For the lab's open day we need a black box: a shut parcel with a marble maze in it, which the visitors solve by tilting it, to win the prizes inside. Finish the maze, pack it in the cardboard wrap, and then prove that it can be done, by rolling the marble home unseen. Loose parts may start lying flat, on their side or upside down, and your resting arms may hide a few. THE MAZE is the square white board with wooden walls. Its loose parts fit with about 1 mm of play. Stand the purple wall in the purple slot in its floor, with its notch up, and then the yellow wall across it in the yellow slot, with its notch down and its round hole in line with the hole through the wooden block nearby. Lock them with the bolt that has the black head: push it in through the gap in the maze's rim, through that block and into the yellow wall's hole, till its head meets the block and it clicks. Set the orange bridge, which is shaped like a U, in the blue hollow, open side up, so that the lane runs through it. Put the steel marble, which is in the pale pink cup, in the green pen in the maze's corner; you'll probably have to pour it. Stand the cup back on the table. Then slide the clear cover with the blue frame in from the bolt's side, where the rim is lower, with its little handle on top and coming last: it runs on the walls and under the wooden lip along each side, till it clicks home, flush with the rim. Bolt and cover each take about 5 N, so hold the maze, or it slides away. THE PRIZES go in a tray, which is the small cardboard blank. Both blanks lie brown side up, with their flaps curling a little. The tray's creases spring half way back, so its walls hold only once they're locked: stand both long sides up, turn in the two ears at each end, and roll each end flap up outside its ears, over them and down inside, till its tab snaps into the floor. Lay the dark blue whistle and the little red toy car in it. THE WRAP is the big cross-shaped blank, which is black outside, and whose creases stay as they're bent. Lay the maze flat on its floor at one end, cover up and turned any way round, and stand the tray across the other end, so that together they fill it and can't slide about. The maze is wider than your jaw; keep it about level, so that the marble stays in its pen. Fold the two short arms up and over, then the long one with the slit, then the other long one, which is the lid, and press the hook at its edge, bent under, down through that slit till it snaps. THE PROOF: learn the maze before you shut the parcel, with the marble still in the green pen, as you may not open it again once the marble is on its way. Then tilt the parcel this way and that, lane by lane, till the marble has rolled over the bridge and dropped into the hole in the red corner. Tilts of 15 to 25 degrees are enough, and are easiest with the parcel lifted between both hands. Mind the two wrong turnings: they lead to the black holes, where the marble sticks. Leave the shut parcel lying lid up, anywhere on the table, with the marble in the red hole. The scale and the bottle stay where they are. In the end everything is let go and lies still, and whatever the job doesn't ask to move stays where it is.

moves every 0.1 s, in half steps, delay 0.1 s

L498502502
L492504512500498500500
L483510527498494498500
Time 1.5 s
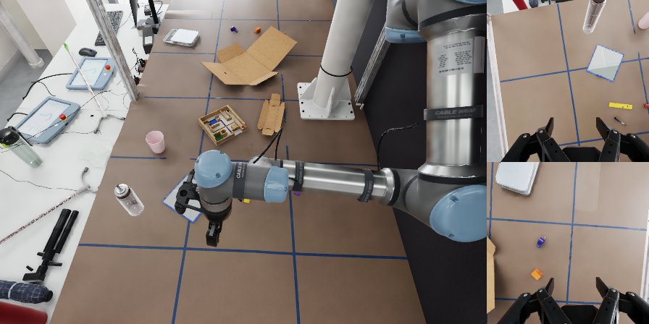C555 R501707728502600505495495600087 L480697328496600500520501598088

L470516545496490498500
L459524566496486498500
L449532586494482496500
L440540609494480496500
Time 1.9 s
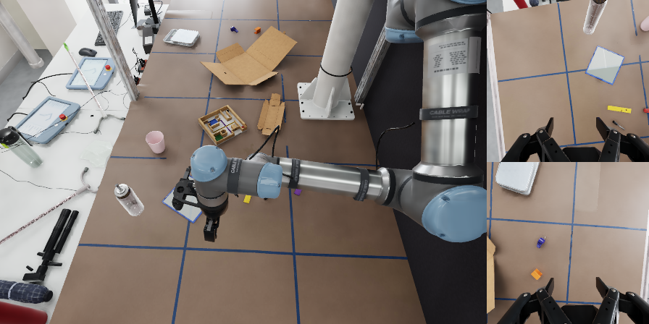C555 R501707728502600505495495600087 L477699332497600499516502599088

L435548633492476498500
L434556655492474498500
L435564677492470500500
L440570697494468500500
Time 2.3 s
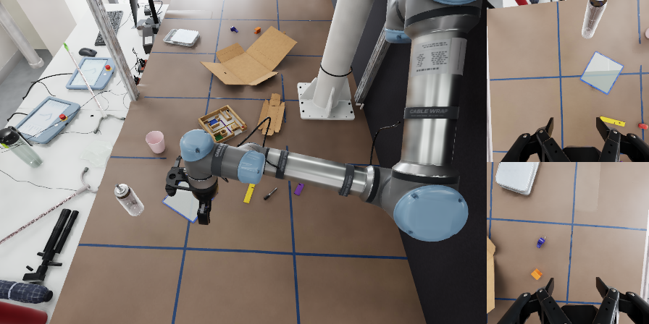C555 R501707728502600505495495600087 L469704347498600495507505600088

L447578716494466500500
L458582736496466502500
L470586751496464502500
L482568697498472502500
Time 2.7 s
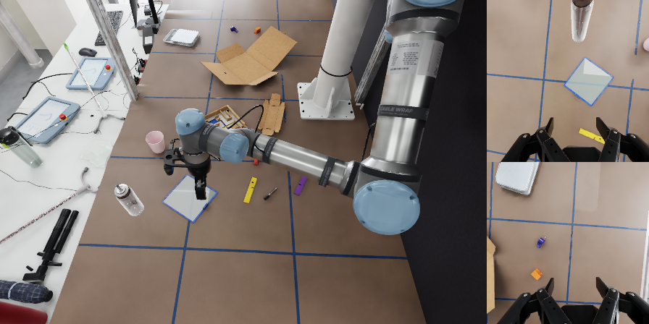C555 R501707728502600505495495600087 L463713372499600492493507599088

L494568706500472502500
L507570716500470504500
L520576739502466504500
L520560693502474504500
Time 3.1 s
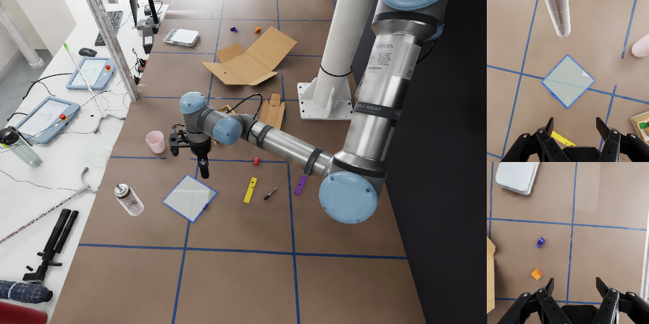C555 R501707728502600505495495600087 L461722397499600492480508598088

L532562705504472502500
L545562710504470502500
L559564728506468502500
L574562739508466502500
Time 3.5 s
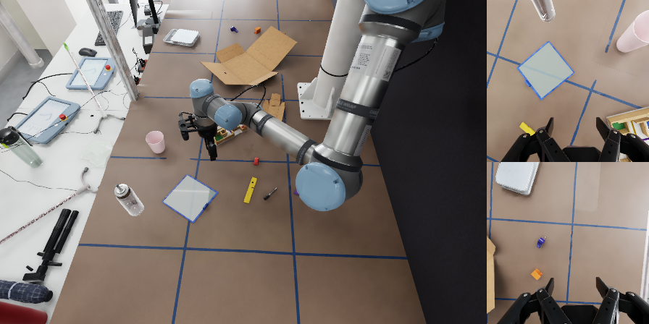C555 R501707728502600505495495600087 L465730423499600493468507595088

L584558737508466502500
L589552725510468500500
L588544705508470500500
L585536681508474500500
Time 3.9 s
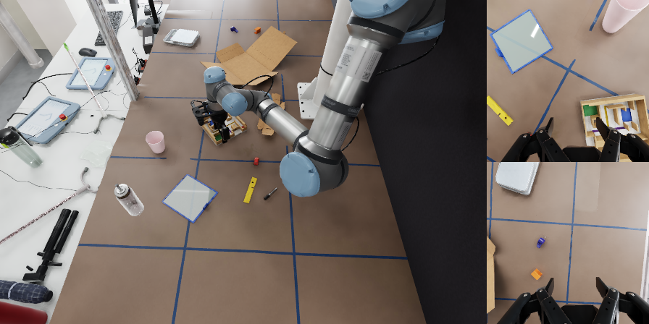C555 R501707728502600505495495600087 L474737450499600496455503589088

L576530653508476500500
L565522621506482500500
L548516588506486500500
L532510557504492500500
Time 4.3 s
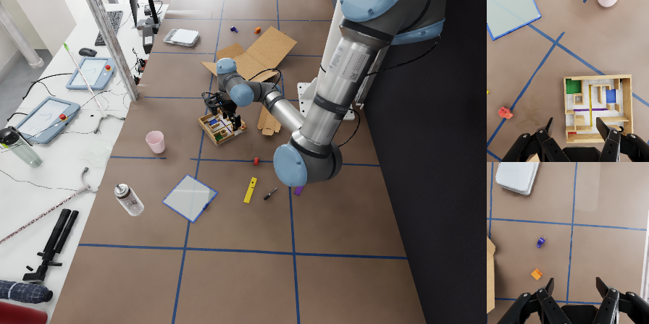C555 R501707728502600505495495600087 L483741469500600499447501585088

L517504533
L509502518
L504500510
L502500506
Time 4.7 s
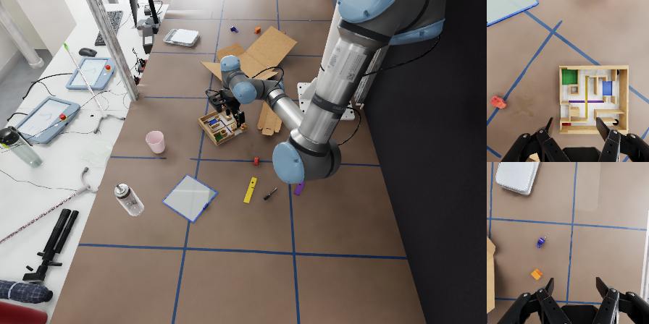C555 R501707728502600505495495600087 L486742475500600500444500583088

hold
hold
hold
hold
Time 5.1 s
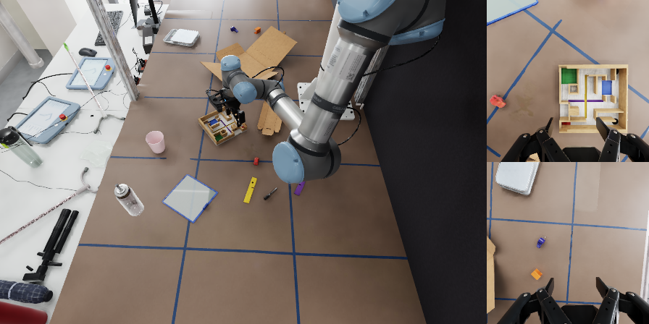C555 R501707728502600505495495600087 L486742475500600500444500583088

hold
hold
L500510498500500500460
L498516498500500500460
L498524498498500500460
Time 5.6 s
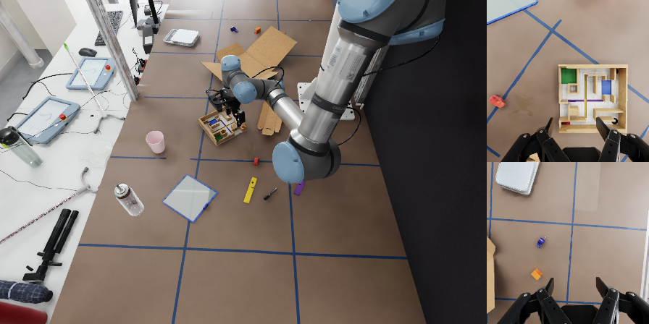C555 R501707728502600505495495600087 L486742475500600500444500583088

L498526500
L498526500498500500467
L500526500500500500481
L500524500
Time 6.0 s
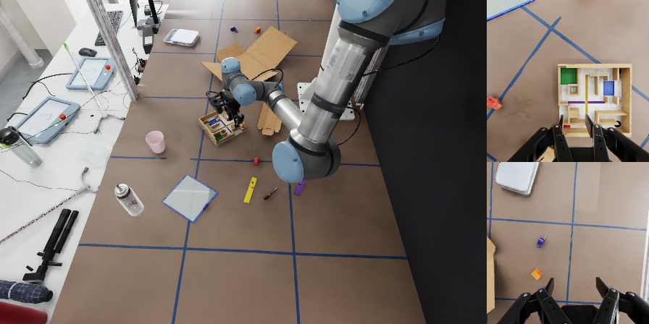C555 R501707728502600505495495600087 L486744475500600500444500583048

L500520500
L500518500
L500516498
L500516498
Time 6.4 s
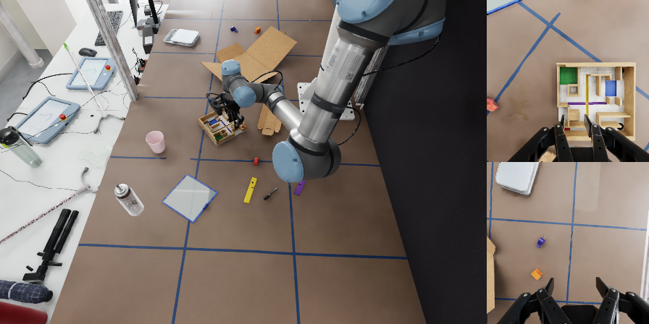C555 R501707728502600505495495600087 L486747475500600500444500583044

L500514498
L500514498
L500512500
L500510500
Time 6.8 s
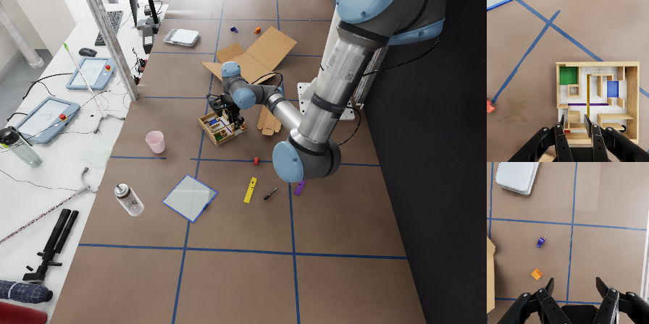C555 R501707728502600505495495600087 L486749475500600500444500583044

L500510500
L500508500
L500508500
L500508500
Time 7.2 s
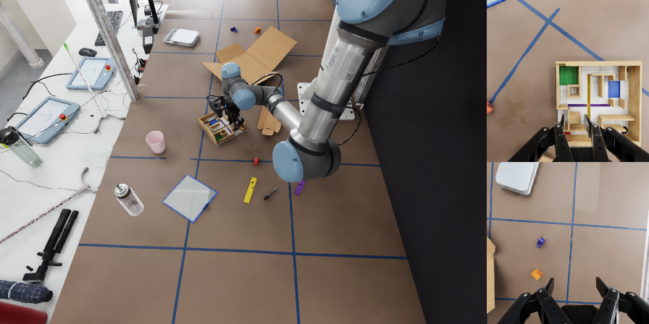C555 R501707728502600505495495600087 L486750475500600500444500583044

L500508500
L500510500
L500510500
L500510500
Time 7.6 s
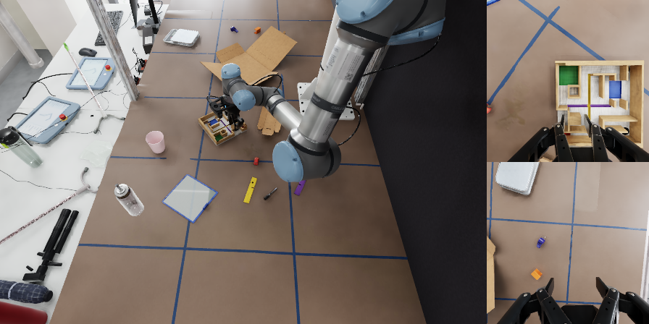C555 R501707728502600505495495600087 L486751475500600500444500583044

L500508498
L500508498
L500506498
hold
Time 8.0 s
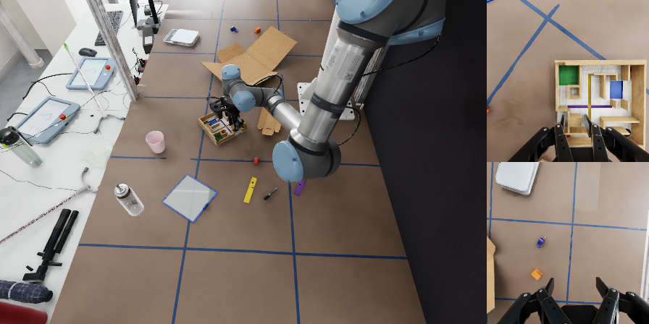C555 R501707728502600505495495600087 L486752475500600500444500583044

hold
hold
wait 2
L500500500500500500460
L500500500500500500460
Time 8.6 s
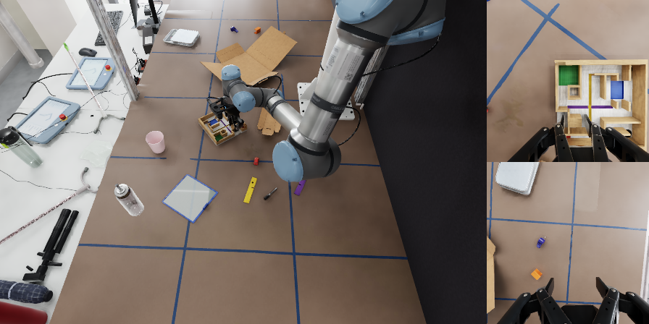C555 R501707728502600505495495600087 L486753475500600500444500583044

L500500500500500500460
hold
L500500500500500500466
L500500500500500500471
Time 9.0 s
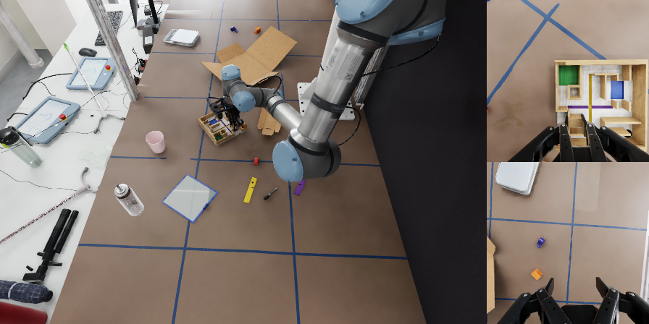C555 R501707728502600505495495600087 L486753475500600500444500583029

L500500500500500500471
L500500500500500500471
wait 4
L508500500500516500490
L516500501500532500490
L522500501500546500490
L528500503500554500490
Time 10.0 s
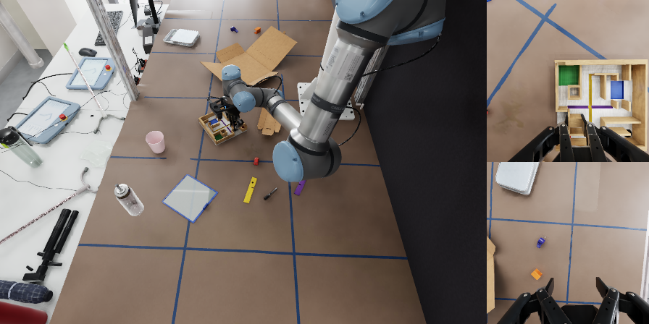C555 R501707728502600505495495600087 L487753475500600500449500586029

L524500503500546500490
L524500503498546500490
L522500501498544500490
L520500501498542500490
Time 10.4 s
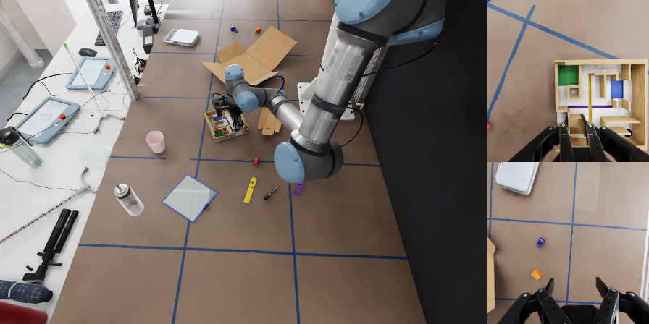C555 R501707728502600505495495600087 L489753476499600500467500594029

L520498501500540498490
L520498501500538498490
L520498501500536498490
L518498501500534500490
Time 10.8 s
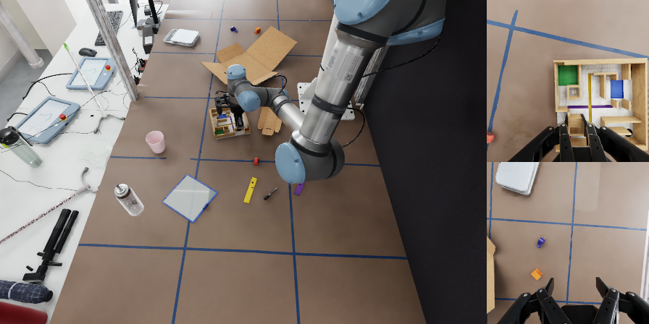C555 R501707728502600505495495600087 L492753476500600500483500599029

L516498503500530500490
L514498503500528500490
L512498504500526500490
L512498502500524500490
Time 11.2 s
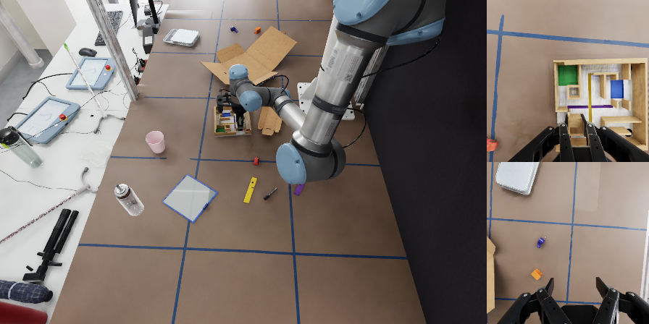C555 R501707728502600505495495600087 L494753476500600500496500600029

L510498502500522500490
L510498502500520500490
L508498502500516500490
L508498502500516500490
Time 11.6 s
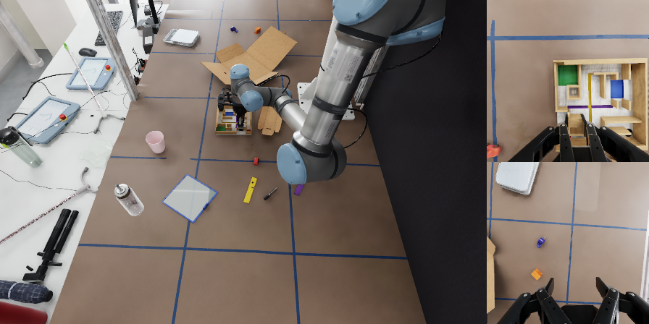C555 R501707728502600505495495600087 L495753476500600500506500600029

L508498502500516500490
L508498502500516500490
L508498502500518500490
L508498502500518500490
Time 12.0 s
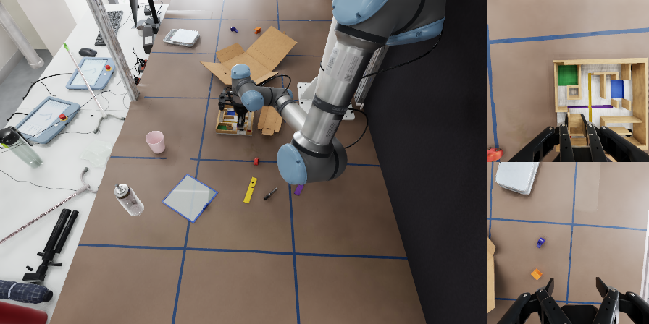C555 R501707728502600505495495600087 L496753476500600500512500599029

L508498502500518500490
L508498502500518500490
L508498502500516500490
L506498502500512500490
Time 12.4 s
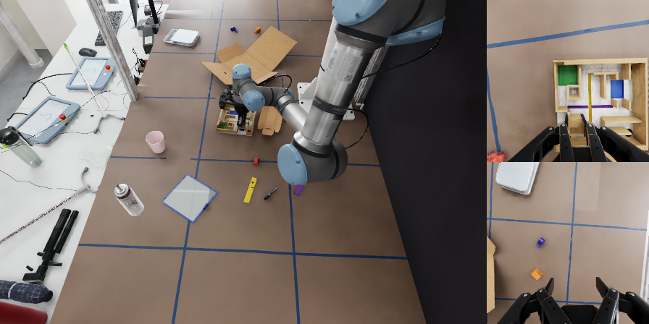C555 R501707728502600505495495600087 L497753476500600500519500598029

L504498502500508500490
hold
hold
L502498500500500500514
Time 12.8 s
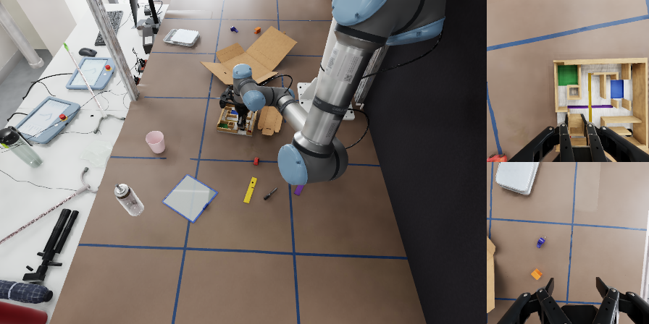C555 R501707728502600505495495600087 L497753476500600500523500597029

L500498500502500500513
L500498500502500500513
L500500500500500500513
L498500502500500500513
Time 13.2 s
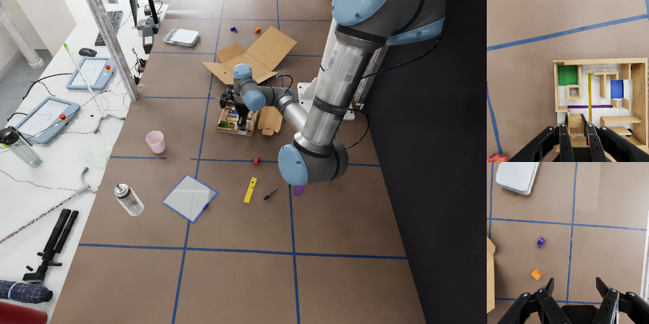C555 R501707728502600505495495600087 L497753476500600500524500597036

hold
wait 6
L500488498
L500476498
L502464500
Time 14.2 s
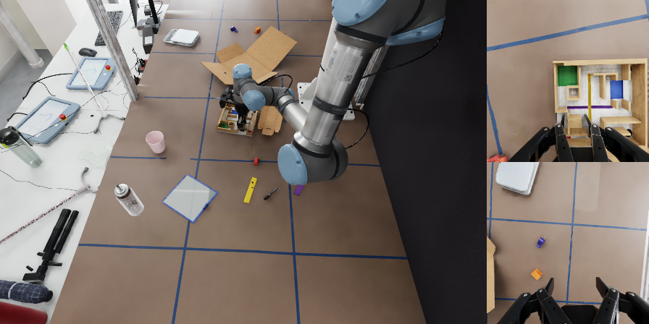C555 R501707728502600505495495600087 L497752476500600499524501597042

L502454500
L502452500
L502450500
L502460500
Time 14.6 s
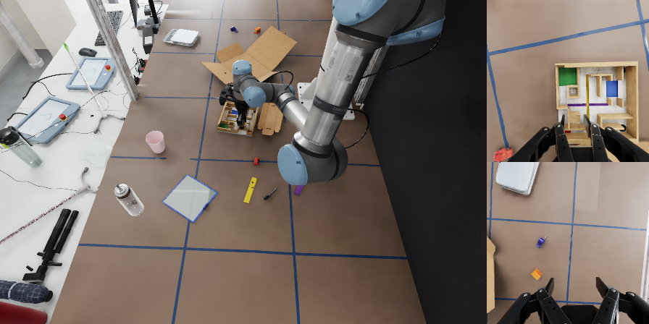C555 R501707728502600505495495600087 L497748476500600499524501597042

L502472500
L502484500
L502490500
L502494500
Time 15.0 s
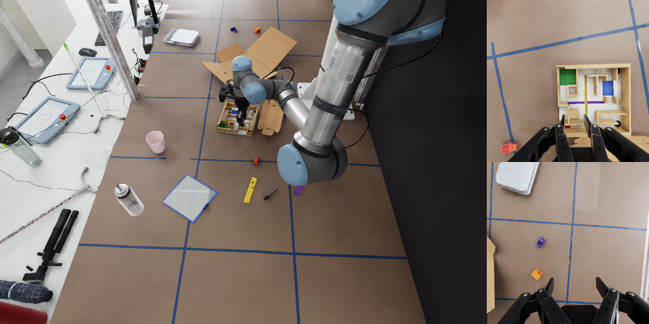C555 R501707728502600505495495600087 L497744476500600499524501597042

hold
hold
hold
hold
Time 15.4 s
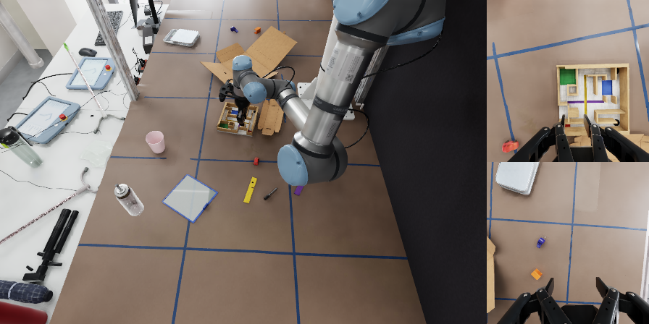C555 R501707728502600505495495600087 L497743476500600500524500597042

hold
R500502498
R502506494500504500500
R502514488502508500500
R503524478502512500500
R505534470502518502500
R508544460504522502500
R512552451504528502500
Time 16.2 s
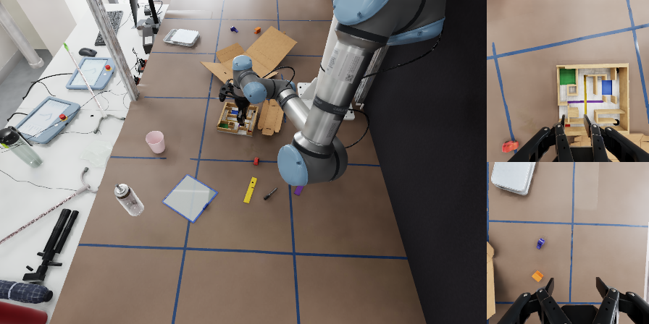C555 R501710726502600505500495600087 L497743476500600500524500597042

R516560443504532502500
R519564435502536504500
R523568429502538504500
R527570423502540504500
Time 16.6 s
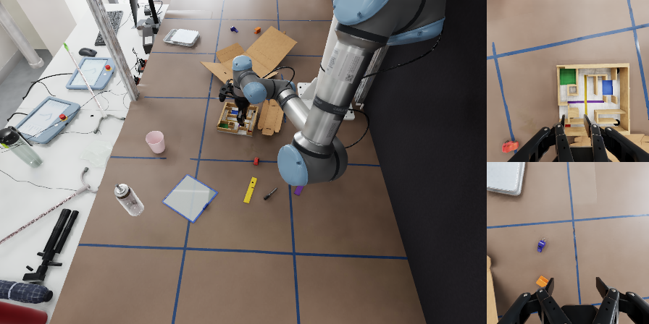C555 R503717720502600507512493599087 L497743476500600500524500597042

R533572419500542506500
R537572416500544506500
R541570414498546506500
R545568414496546504500
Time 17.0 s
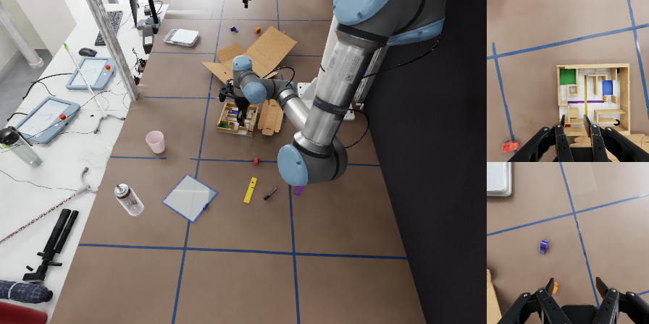C555 R506725710501600507530493595087 L497743476500600500524500597042

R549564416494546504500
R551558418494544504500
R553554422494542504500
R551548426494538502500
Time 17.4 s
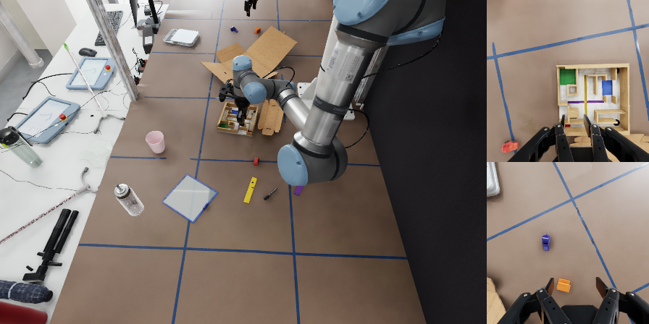C555 R512733700501600505547495588087 L497743476500600500524500597042

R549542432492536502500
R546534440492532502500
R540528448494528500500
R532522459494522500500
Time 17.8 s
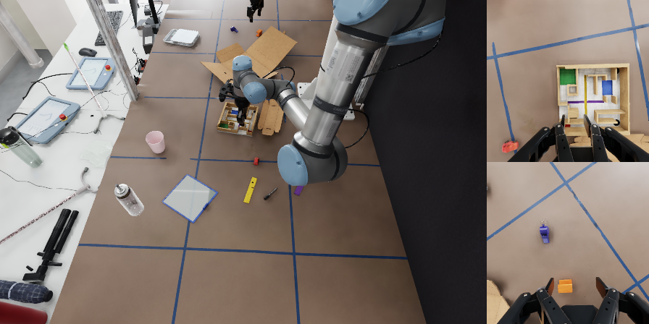C555 R518739692500600502560498580087 L497743476500600500524500597042

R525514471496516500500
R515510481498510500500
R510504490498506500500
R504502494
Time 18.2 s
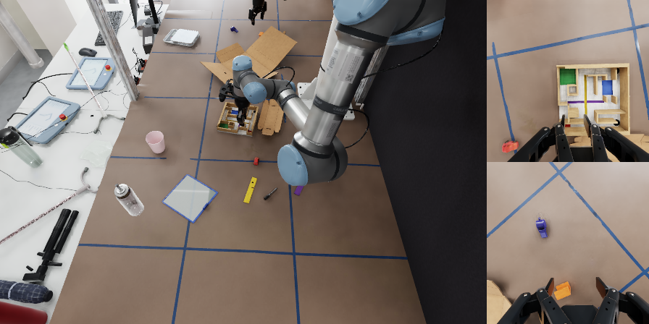C555 R521741688500600500566500575087 L497743476500600500524500597042

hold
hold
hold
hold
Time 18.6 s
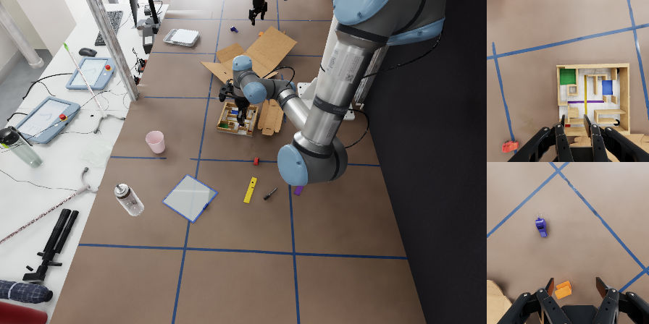C555 R521741688500600500567500574087 L497743476500600500524500597042

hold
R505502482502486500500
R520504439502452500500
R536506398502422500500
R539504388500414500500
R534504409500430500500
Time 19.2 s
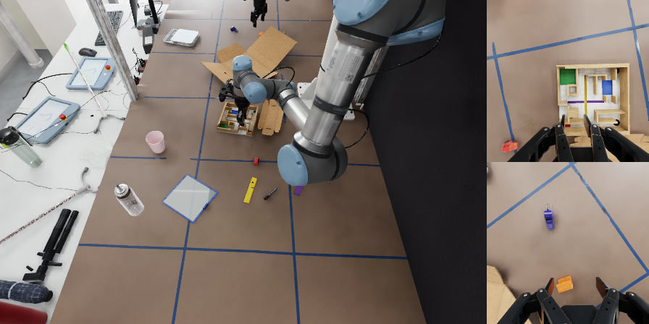C555 R523742682500600500555500584087 L497743476500600500524500597042

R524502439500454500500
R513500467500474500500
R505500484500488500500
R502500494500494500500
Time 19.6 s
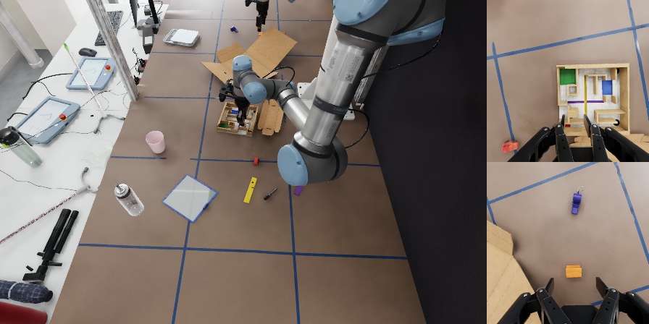C555 R526742673500600500534500594087 L497743476500600500524500597042

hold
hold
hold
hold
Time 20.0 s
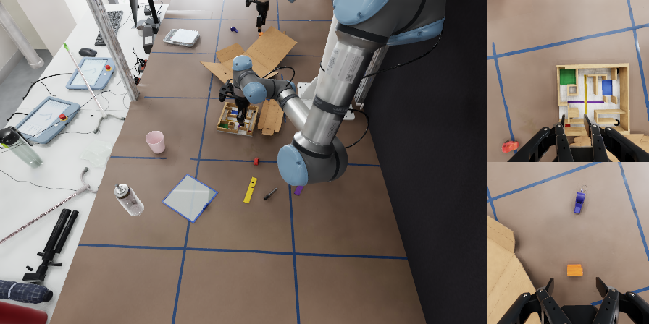C555 R527742672500600500532500595087 L497743476500600500524500597042

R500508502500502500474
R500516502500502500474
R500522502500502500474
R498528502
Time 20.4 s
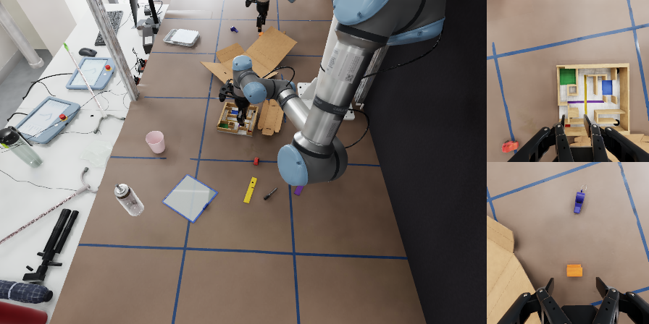C555 R527742672501600500532500595083 L497743476500600500524500597042

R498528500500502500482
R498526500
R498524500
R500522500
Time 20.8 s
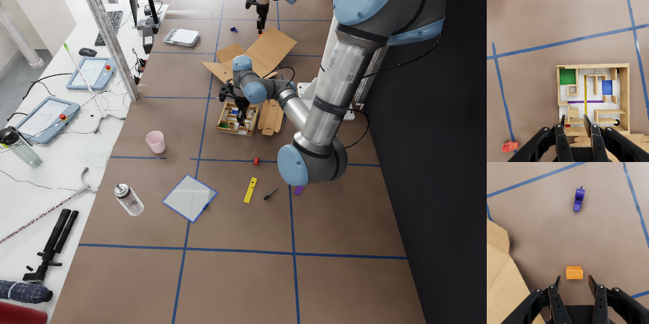C555 R527746672501600500532499595061 L497743476500600500524500597042

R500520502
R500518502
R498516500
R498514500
